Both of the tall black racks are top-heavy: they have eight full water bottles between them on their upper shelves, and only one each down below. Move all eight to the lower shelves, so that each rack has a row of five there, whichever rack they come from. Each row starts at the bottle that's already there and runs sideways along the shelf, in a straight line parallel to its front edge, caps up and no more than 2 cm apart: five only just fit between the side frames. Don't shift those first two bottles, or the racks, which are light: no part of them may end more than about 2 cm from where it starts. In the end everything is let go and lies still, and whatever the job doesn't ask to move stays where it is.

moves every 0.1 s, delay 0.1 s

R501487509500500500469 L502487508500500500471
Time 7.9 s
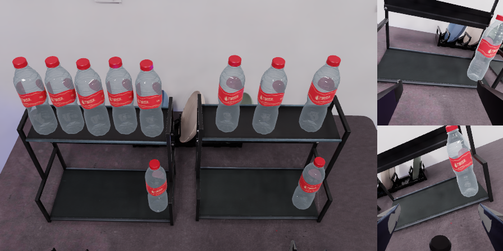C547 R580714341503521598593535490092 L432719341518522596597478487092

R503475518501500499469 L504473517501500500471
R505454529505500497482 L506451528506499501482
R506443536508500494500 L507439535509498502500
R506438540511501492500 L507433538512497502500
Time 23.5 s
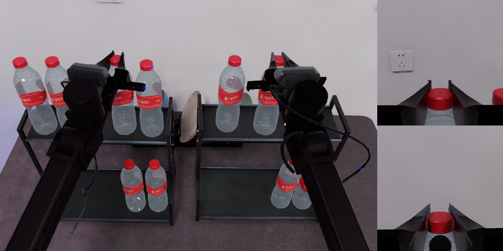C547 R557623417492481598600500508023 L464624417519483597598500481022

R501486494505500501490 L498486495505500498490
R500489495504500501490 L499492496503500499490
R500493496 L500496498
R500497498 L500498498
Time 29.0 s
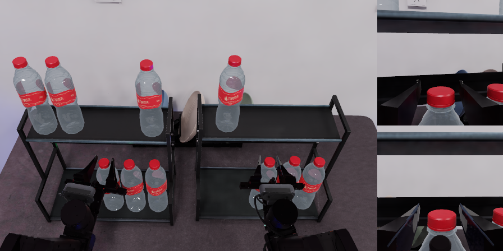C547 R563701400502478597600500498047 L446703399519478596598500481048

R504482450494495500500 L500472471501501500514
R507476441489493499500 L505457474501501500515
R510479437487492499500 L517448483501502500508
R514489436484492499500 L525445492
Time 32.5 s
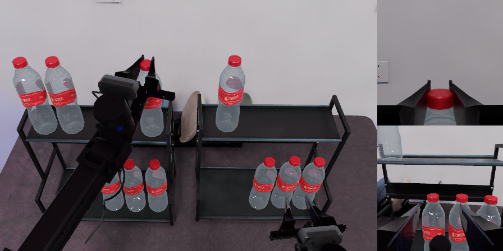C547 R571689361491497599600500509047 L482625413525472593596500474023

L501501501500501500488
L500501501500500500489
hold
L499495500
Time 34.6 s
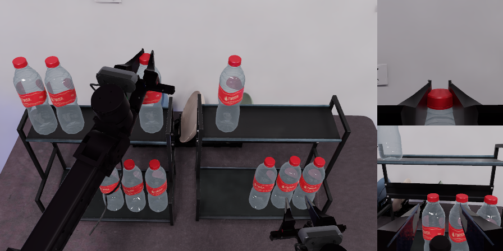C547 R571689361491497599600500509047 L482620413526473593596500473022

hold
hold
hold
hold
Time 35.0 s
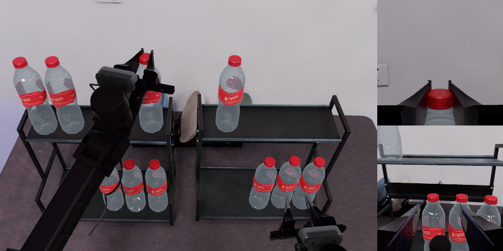C547 R571689361491497599600500509047 L482620413526473593596500473022

hold
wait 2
L495496486
L490492471
L494489456
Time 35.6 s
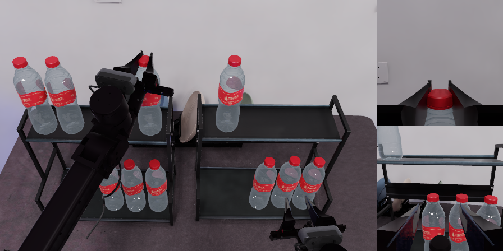C547 R571689361491497599600500509047 L480621409526475593596500473022

L501490449502501498490
L520506453501502499490
L534522461499503500490
L547539474498503501490
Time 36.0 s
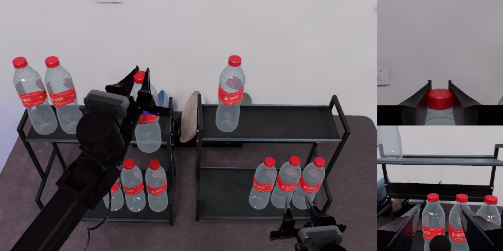C547 R571689361491497599600500509047 L486620389528472592595499470022

L552547482499503501490
L552548490500503500490
L551547494501503499490
L550551499501503499490
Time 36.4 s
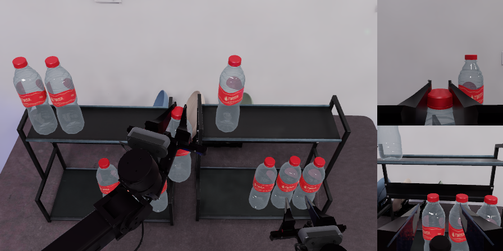C547 R571689361491497599600500509047 L506638383534473590594499465022

L549555501500503500490
L548557505500504500490
L546557507500504500490
L542558511501504500490
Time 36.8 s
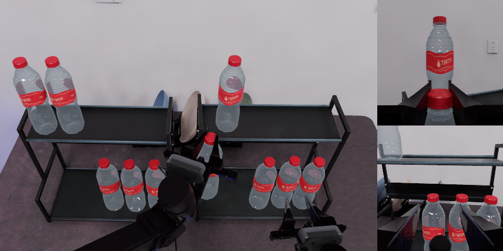C547 R571689361491497599600500509047 L524660384538473589592499460022

L540559513501504500490
L538559521501504500490
L537556527501504500490
L532543530501504499490
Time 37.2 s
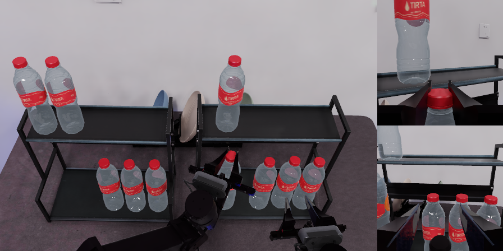C547 R571689361491497599600500509047 L538684392542474587590500457022

L526534532
L518526525
L513525516
L509523508
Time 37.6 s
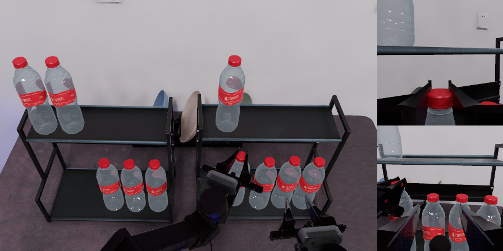C547 R571689361491497599600500509047 L544695401542473586590499456022

L507521504
L505517503
L504514502
L503509501500501500527
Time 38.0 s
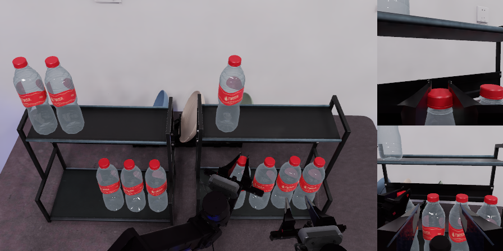C547 R571689361491497599600500509047 L546701402543473586590499456022

L503506501500501500527
L503509502499501502518
L505527505494500507500
L506534506493500509500
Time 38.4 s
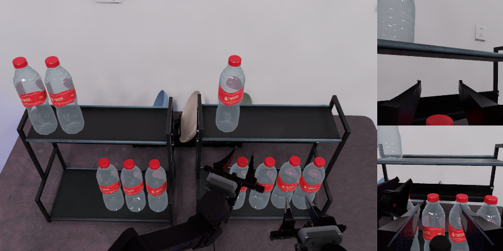C547 R571689361491497599600500509047 L545693401541463583589496454048

L506534506492500509500
L505528505494499507500
L503520504496499505500
L502512502498500502500
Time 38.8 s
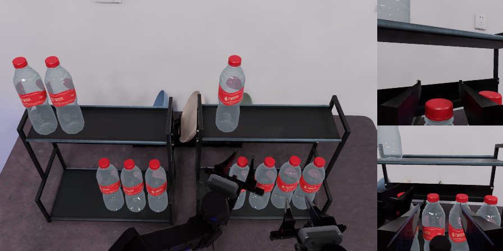C547 R571689361491497599600500509047 L546700402543471585589499454048

L501504501
L500502500
hold
hold
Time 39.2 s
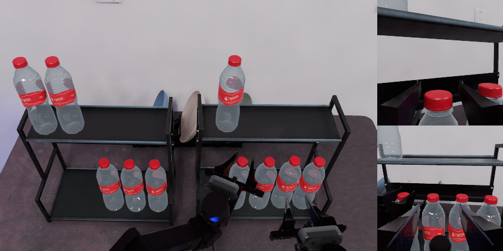C547 R571689361491497599600500509047 L546701402544471585589499454048

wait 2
R493488508501500500515 L492497488
R486475516501500500515 L485494475
R478459525503499500508 L473474465500498499515
R474452531504499501500 L465455461502497498515
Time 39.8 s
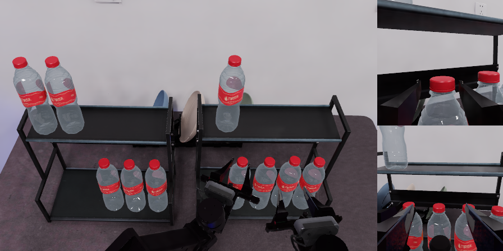C547 R565680366488494599599501512062 L541702395544475586589500455054

R471449534505499501500 L452449472502495498508
R471448534505499500500 L444454485501494499500
R471448534506499500500 L439460496500493500500
R471448534506498500500 L438462501500493500500
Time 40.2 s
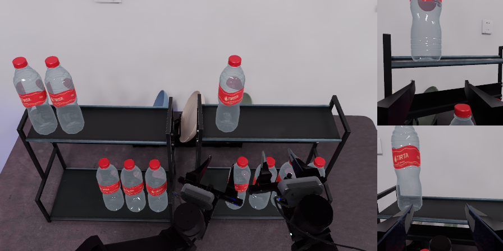C547 R554658380485485598599501515062 L521684388537473589592499461062

R470449535506498500500 L438464503500492501500
R470450535505498500500 L440465502499493501500
R470451534504499500500 L441465503499493501500
R470453534502500499500 L440466504499493501500
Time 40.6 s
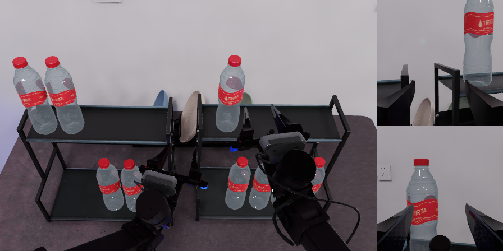C547 R542636393482475595598502519062 L496670390526474593596499472062

R476465529 L440467505499493501500
R482477523 L440467505499493501500
R490494514497501498500 L440467505499493501500
R495505507497500498500 L440465505499493500500
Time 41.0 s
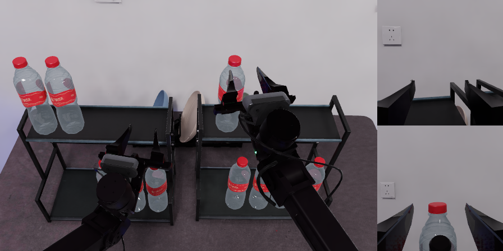C547 R535622401482473595598501519062 L472659393516475596599499484062

R498508504 L440465504499494500500
R499506503 L440466504499494501500
R499505503 L440466504499495501500
R499505503 L441466504499496501500
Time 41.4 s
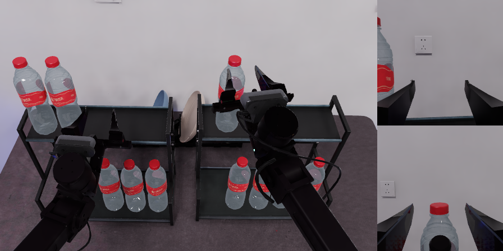C547 R534623402482474595598501519062 L447646397505476597600500494062

R499505503 L441466504499497500500
R500503501 L442466503500497500500
L444468503
L447470504
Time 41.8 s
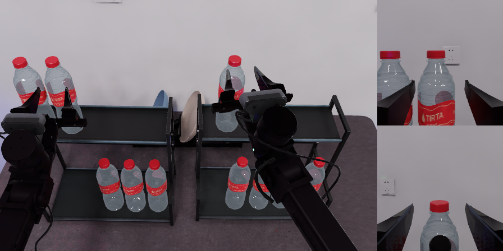C547 R534624402482475595598500519062 L423633399499476597600499501062

L458475503
L469481501
L487490499
L498495498
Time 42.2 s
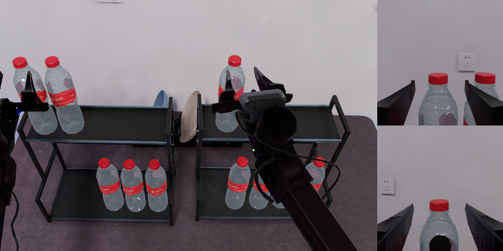C547 R534624402482476595598500519062 L408626401499477597600499501062

L504496497
L503495497
L503495497
L502495497
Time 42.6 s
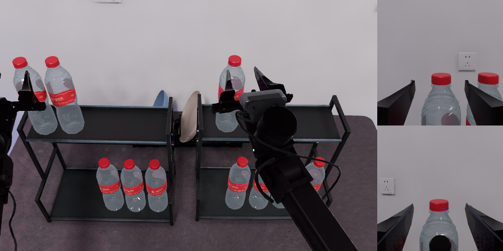C547 R534624402482476595598500519062 L409626401500477597600499500062

L502496497
L501497497
L501498498
L501498498
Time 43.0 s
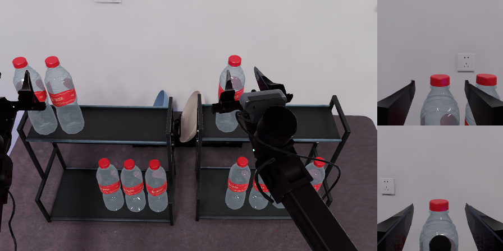C547 R534624402482476595598500519062 L409626401501477597600499499062

hold
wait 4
R497500512 L500500511
R495500523 L500499523500499501500
R494502531 L499501532
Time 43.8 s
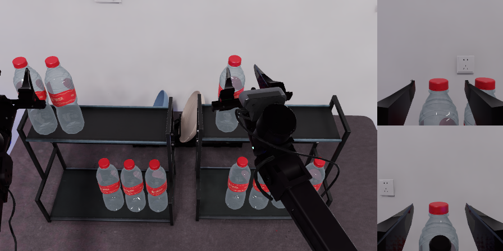C547 R534623406483475595598500518062 L410624404502475597600499498062

R493503533 L498504535
R494501525500500501486 L497503527499499500487
R495501518500500501486 L498502520499499500487
R497500509500500500460 L498501510499499500460
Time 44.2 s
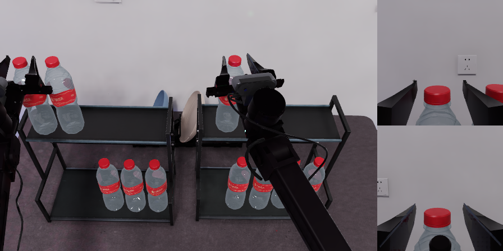C547 R532624416483475595599500517049 L410625414501476597600499498050

R499500503500499500461 L499502505499499500460
R499500501500499501475 L498503503499499500474
R500500501500500501485 L499503502500499501486
R500500501500500501486 L499503502500500501488
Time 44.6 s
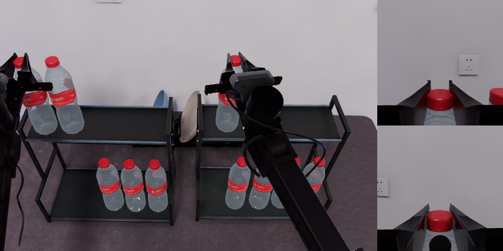C547 R531624417483475595598499518024 L409624415500477597600499499023

R500500501500500501487 L499503503500500501488
R499500501500500501487 L499503502499500500489
R500494499 L499497500
R501488498 L500491499
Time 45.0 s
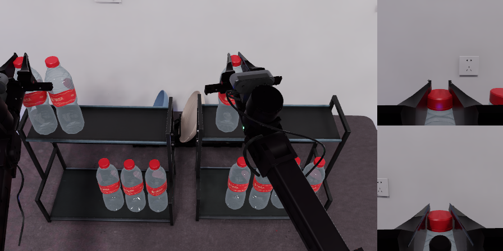C547 R531624417483476596598500518023 L409624415500477597600499499022

R501484496 L500486497
R501479494 L500481495
R502479493 L500482494
R502480492504500502490 L500483493505500501490
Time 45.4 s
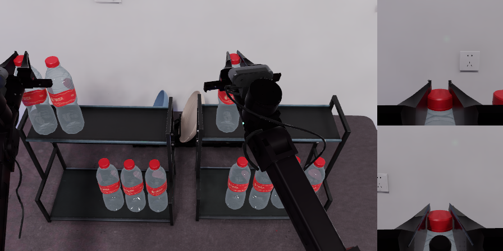C547 R531624419482482597598499518023 L409624416500483599600499499022

R502480491505500502490 L501482492506500501490
R502480491506500502490 L501482492506500501490
R502480492507500502490 L500482492506500501490
R503479492507500502490 L500482492506500501490
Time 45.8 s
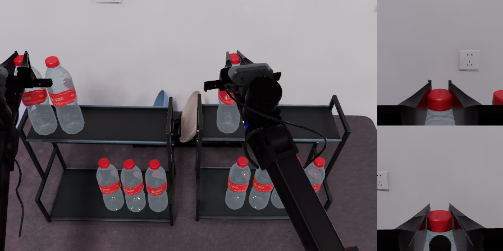C547 R531624418482483597598499518023 L409624416500483599600499499022

R503480492506500503490 L500483493505500501490
R502483493506500502490 L500484493505499501490
R502488495504500502490 L500487494505499500490
R501493497 L500492496503500500490
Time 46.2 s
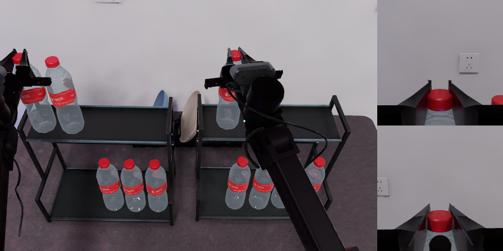C547 R531620417483477596598500518023 L409622416501480598600500499022

R500498498 L501494497
L501496497
L500497498
L500497498
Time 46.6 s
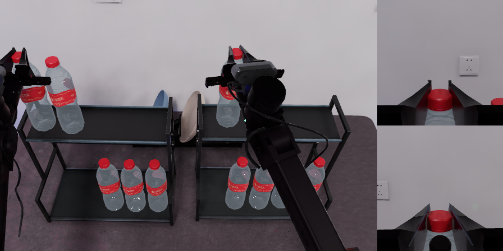C547 R532619417483477596598500518023 L409621415501479598600500499022

hold
hold
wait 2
R500496486 L502497488
R501492472 L503495476
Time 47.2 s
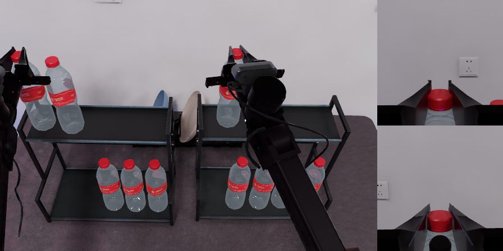C547 R532620416483478596598500517023 L409621414501479598600500499022

R502490452 L505494460
R503491440502502501490 L506497452
R503507443502503501490 L507509454
R503523451502504500490 L507518459
